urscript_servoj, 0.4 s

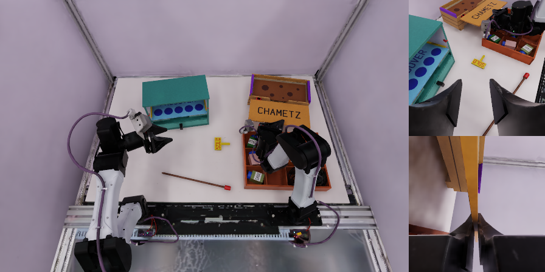R joints 24 113 26 79 46 -87, 389 -286 102, 93 -36 -10, 11 1 99, 6. L joints 8 47 40 -16 68 21, 236 185 263, 48 -87 -14, -87 -49 0, 43. Camera -159 29 954, 49 3 -87, 1 -100 -2
servoj([0.4244, 1.9763, 0.4538, 1.3856, 0.8028, -1.5241]) # right
rq_move(238) # right
servoj([0.1434, 0.8141, 0.7038, -0.2767, 1.1842, 0.3616]) # left
rq_move(133) # left

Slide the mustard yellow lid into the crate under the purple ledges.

servoj([0.4147, 1.9678, 0.4466, 1.4182, 0.8127, -1.5197]) # right
rq_move(255) # right
rq_move(131) # left
